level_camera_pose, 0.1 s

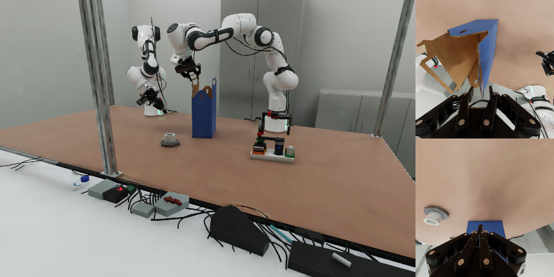R -284 347 1585, 64 77 -9, 15 0 99, 0. L -84 130 1565, 28 78 56, -96 25 14, 45. Camera 487, 0 32 95, 100 0 0
R429587646564577491515500599000 L479533641528578556404525514045

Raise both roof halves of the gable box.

R428580646564577491515500599000 L477524635528579555404524514045
